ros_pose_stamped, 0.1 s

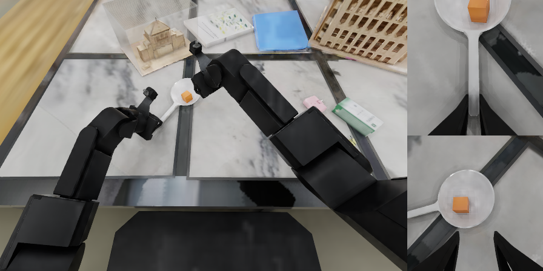R 650 35 90, 44 36 -82, 65 -76 1, 44. L 560 183 18, 53 -37 -76, -58 -82 -1, 13. Base. Camera 220 25 515, 50 1 -86, 1 -100 -1
right_pose: {position: {x: 0.6499, y: 0.0353, z: 0.0895}, orientation: {x: -0.895, y: -0.331, z: -0.282, w: 0.098}}
right_gripper: {position: 0.0436}
left_pose: {position: {x: 0.5602, y: 0.1827, z: 0.0177}, orientation: {x: 0.894, y: -0.285, z: 0.329, w: 0.102}}
left_gripper: {position: 0.0133}
base: {forward: 0.0000, left: 0.0000, turn_left: 0.000}

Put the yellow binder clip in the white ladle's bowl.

right_pose: {position: {x: 0.6299, y: -0.0218, z: 0.0789}, orientation: {x: -0.897, y: -0.332, z: -0.274, w: 0.099}}
right_gripper: {position: 0.0504}
left_gripper: {position: 0.0419}
